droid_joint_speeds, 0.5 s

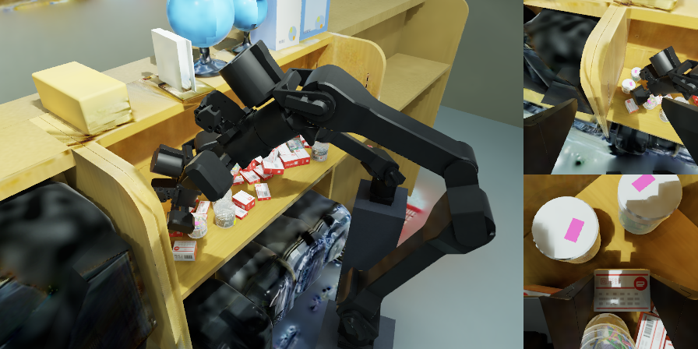R joints 35 144 123 -42 2 5, 491 100 29, 40 23 -89, 49 -87 -1, 48. L joints 3 65 86 -61 2 3, 297 241 345, 77 1 -64, 0 -100 -1, 86. Camera 35 667 697, 28 -75 -60, -94 -35 0

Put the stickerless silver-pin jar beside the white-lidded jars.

[-0.01, -0.01, -0.04, 0.04, -0.01, -0.02, 0.30, 0.00, 0.00, 0.00, 0.00, 0.00, 0.00, 0.00]
